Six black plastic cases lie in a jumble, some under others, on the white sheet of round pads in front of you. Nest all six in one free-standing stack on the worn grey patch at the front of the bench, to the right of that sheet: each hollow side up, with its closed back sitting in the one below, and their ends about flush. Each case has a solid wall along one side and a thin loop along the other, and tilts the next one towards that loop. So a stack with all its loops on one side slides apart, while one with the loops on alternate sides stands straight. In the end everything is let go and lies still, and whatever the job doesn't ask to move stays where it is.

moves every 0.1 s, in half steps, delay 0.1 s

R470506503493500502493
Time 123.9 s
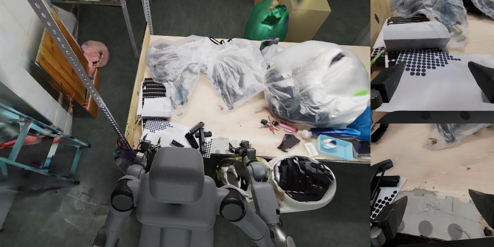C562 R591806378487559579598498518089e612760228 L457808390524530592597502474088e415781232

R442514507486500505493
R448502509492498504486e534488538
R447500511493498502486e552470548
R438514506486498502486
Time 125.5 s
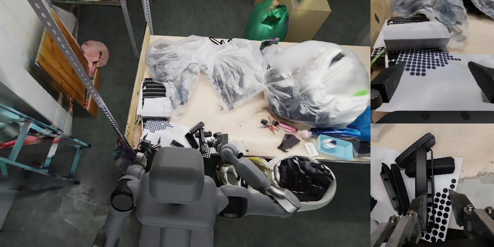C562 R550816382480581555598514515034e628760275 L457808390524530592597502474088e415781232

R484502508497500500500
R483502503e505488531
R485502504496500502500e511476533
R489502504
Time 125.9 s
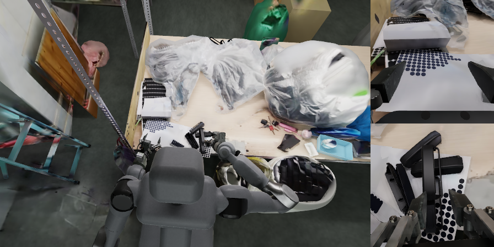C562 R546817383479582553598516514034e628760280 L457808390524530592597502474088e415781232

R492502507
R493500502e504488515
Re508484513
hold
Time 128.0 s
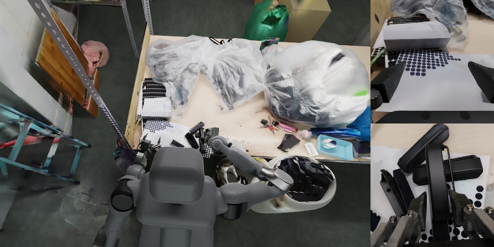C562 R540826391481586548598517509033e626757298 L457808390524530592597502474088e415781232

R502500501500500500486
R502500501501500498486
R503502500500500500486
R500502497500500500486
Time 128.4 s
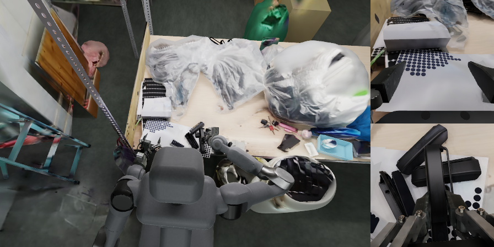C562 R540826391481586548598517509024e626755299 L457808390524530592597502474088e415781232

R501502498500500500493
R501502498500500500493
R501502498500500500493
hold
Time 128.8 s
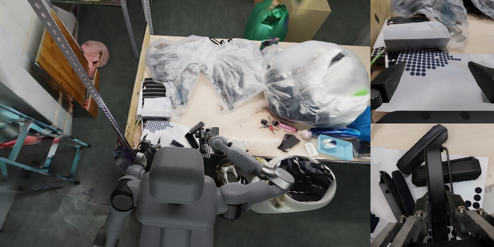C562 R540826391481586548598517509023e626755299 L457808390524530592597502474088e415781232

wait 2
R500474500 L510496497503506500493
R498446499500498500490 L519494494504512498493
R497442508506480499490 L523496492504514498486
R498456513510466497490e523446499 L526496492503514500486
R506470509509464494490e526440499 L533494489503516500486
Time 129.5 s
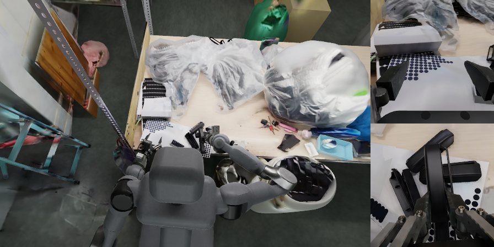C562 R539819390476586546597517519023e628751299 L462806388532526591594501466077e412780233

R507474510509464494490 L538490488504516498491
R506476509509464494490 L540490490504514498495
R506476509508464493490e519406519 L542490491507514498500
R507474510508462493490e513410519 L543488489507516498500
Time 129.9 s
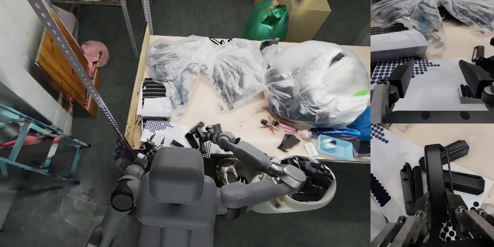C562 R538815390466584543588512546023e633738300 L469803386542523588590501457065e409780234

R508472516509464494490 L541492488504516498500
R507474515509464494490 L541488488504516498500
R503474512509464494490 L541488488504514498500
R503474512508464496490 L540490490506514499500
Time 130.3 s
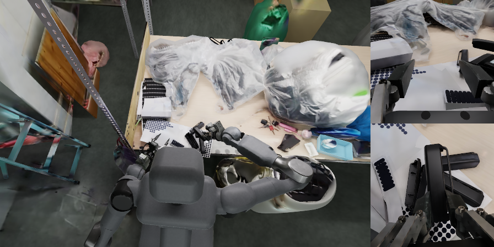C562 R538811390458583536572506569023e634725303 L478801384552519584585502447065e406780236

R501474513508464496490 L543490489506516499500
R499474514510464497490 L541490488504516498500
R497474515510464497490e492464524 L541488488504516498500
R498476516508464496490e490462530 L542490491505514496500
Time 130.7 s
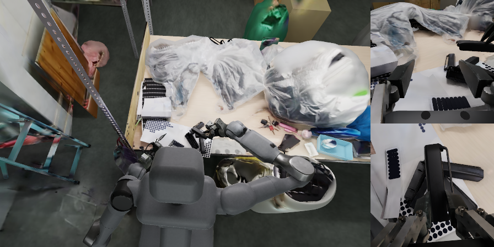C562 R538807391451582528550501587023e634721305 L486798382561515578579503438065e404781240

R498474516509462494490 L540490492507514498500
R498474516509462494490 L542492494506516499500
R497474515508464496490 L544490495506516499500
R495474516510464497490 L543492499504514498500
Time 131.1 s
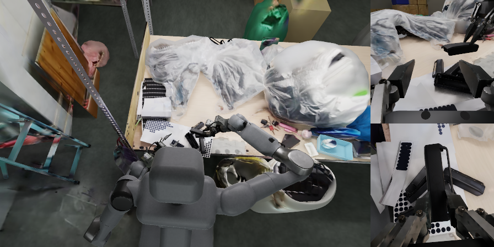C562 R537804392447583517524495597023e632716310 L494796380569511572572504430065e403783244

R495476516510462497490 L543494499504514498500
R495476514508462496490 L541496505507516498500
R497474515509464494490 L540496507507516498500
R495474516509464494490 L535502513504514498500
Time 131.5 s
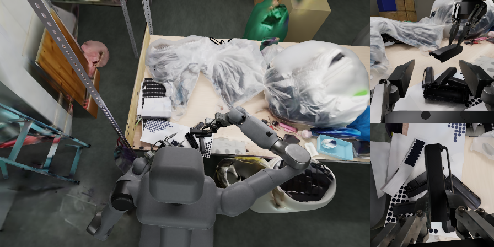C562 R537800393446584506496490599023e628713316 L503794380576507564564506423065e403787251

R495476514508466496490 L529502514504514498500
R496482512506478499490 L516502512503508500500
R496484512506480499490 L514502511503506500500
R497484510507478498490 L518502506504508498500
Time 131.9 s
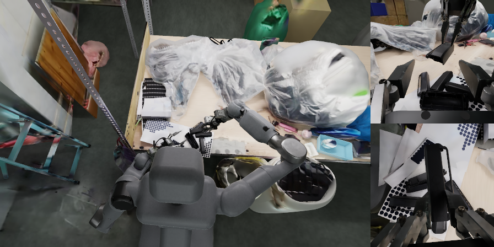C562 R536797394447585498474486596023e625711322 L508794383581504558558508419065e404790259

R494482511507478498490e487502520 L516502509504508498500
R496486509504484498490e489504514 L511504506501506498500
R493486510503484500490 L511502506501506498500
R494484508506480499490 L514500505501508498500
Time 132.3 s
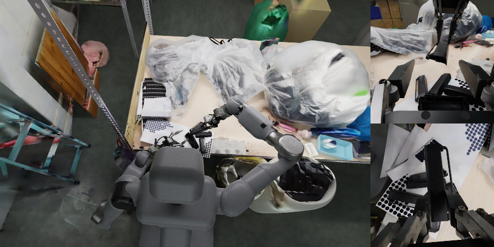C562 R536795394449586493461484591023e623711325 L511794384584502554554509416065e404792263

R494482511507476498490 L514500508504510498500
R496484509506484499490 L510500507503506500500
R494486511503494500490 L504504505
R498490506
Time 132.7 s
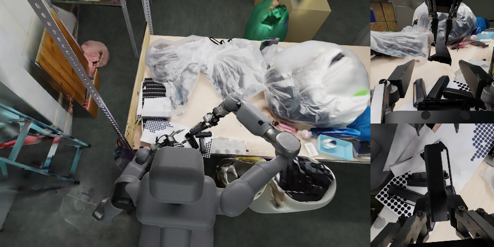C562 R535794395451587489450483585023e620710328 L513794385587501550550510414065e405793267

R495492506
R496492505
R496492505
R498494503
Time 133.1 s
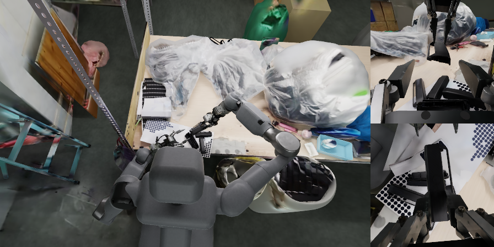C562 R535794395451587488449483585023e620710329 L513794385587501550550510414065e405793267

R499496502
hold
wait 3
L516502509
L528502516500500503500
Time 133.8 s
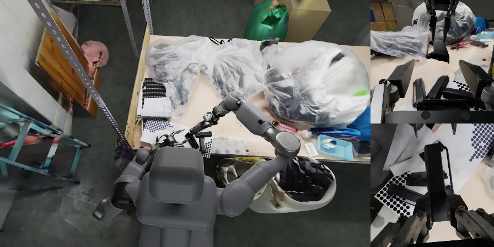C562 R535793396451587489449482584023e620710329 L513794385587501550550510414065e405793268

L533500517
L525498513503500502500
L514500508
L510500507
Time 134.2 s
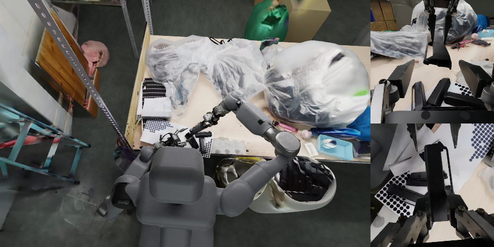C562 R535793396451587489449482584023e620710329 L519794388587502550549512414065e409796272

L511502508
L514500508
L512500507
L512500507
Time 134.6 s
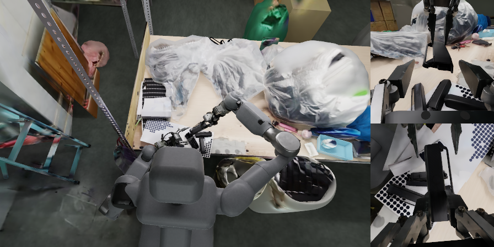C562 R535793396451587489449482584023e620710329 L521794389587502550549512414065e410797273

L511500508
L506500505
L502500504500498500493
L499500502500498500493
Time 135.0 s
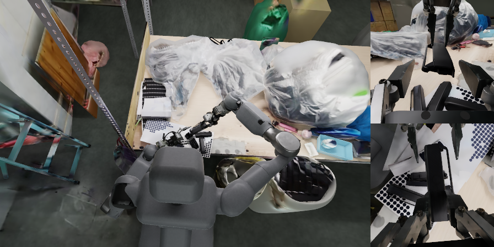C562 R535793396451587489449482584023e620710329 L523794391586502550550512414064e412798275

L501500498498500499486
L500500497498500499486
L501498498500500500486
L500498500500500500486
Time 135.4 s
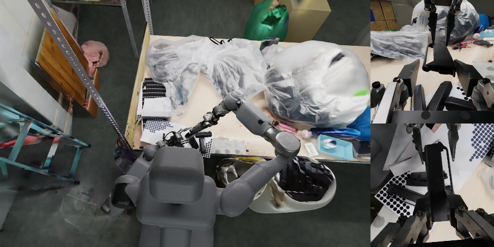C562 R535793396451587489449482584023e620710329 L523795391586502551550512414049e412798275

L500498500500500500486
L500498500500500500486
L500498500500500500486
L500498500500500500493
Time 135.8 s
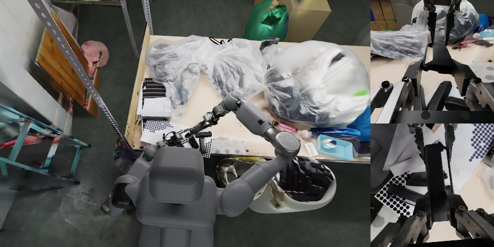C562 R535793396451587489449482584023e620710329 L523795391586502551550512414041e412798275

L500498500500500500493
L500498500500500500493
hold
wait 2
R500500500500500500514
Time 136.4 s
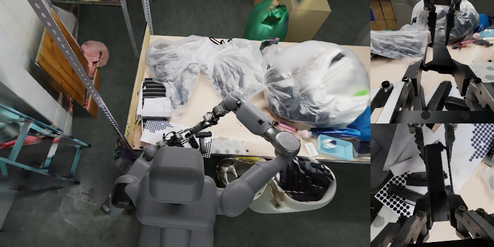C562 R535793396451587489449482584023e620710329 L523795391586503551550512414041e412798275

R500500500500500500508
R500500500500500500505
hold
hold
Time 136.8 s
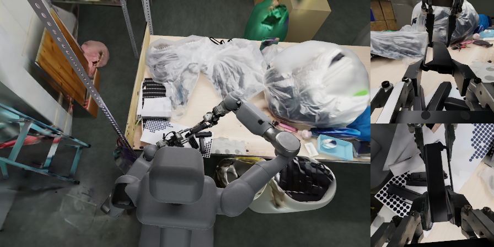C562 R535793396451587489449482584031e620710329 L523794391586502550550512414041e412798275

hold
R510480503500500497530
R519464504499500494530
R520462510502502494522
R507468510499504484507 L499502502530500517490
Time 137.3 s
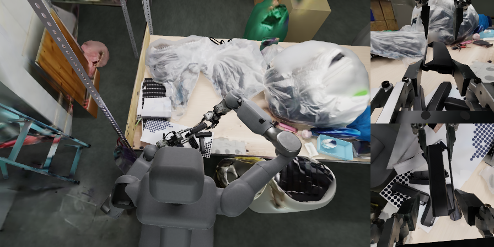C562 R537789396453588488448484584056e619708329 L523794391586502550550512414041e411797275

R498474506498504476500 L499502502553502532490
R488476506499500477500e463446530 L501504498549502531490
R493488502498500489500e477454515 L502502497524502515490
R498496503500500490500 L504500495519502511490
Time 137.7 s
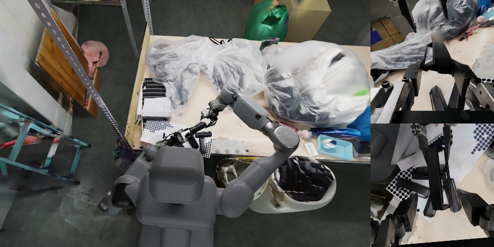C562 R536784396465593487448492585060e615701333 L523794391586503551544545423041e408796277

R498500503499502487500 L501500498528500516490
R489496502498502486500 L501498498531500518490
R487496501498502486500e466462519 L502498497531502518490
R489498502499502487500e464458518 L502496497531502518490
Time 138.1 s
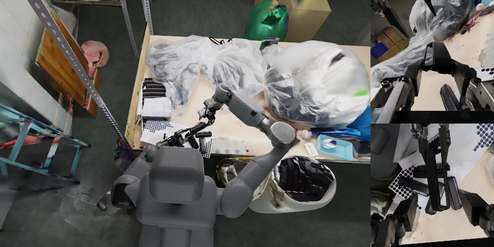C562 R534783397472595487449497586060e610696336 L523795391586503551537565434041e407795278

R496498505500500490500 L501500498520502513490
L502498497542502524490
R503502502 L500498500574502542490
R504502501e490476497 L501500496582502548490
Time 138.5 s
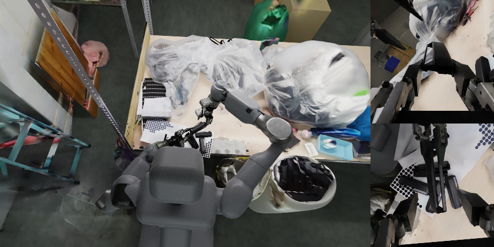C562 R533783397477596486449500586060e606691338 L523794391586502551523588458041e404794279

Re488470496 L502500497582502548490
R506500502 L504502495579504548490
L502500497579504548490
L501500498582502548490
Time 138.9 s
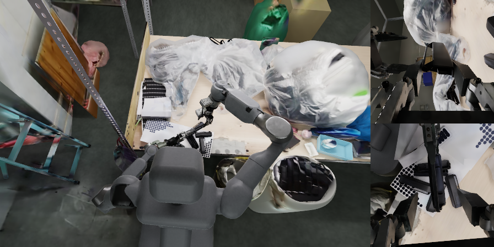C562 R533783397477596486449500586060e605688338 L523794391586503552487598517041e400792283

Re488474499 L502500497582502548490
Re487470498 L504502495582504548490
R506500502 L502500497582504548490
L501502498582502548490
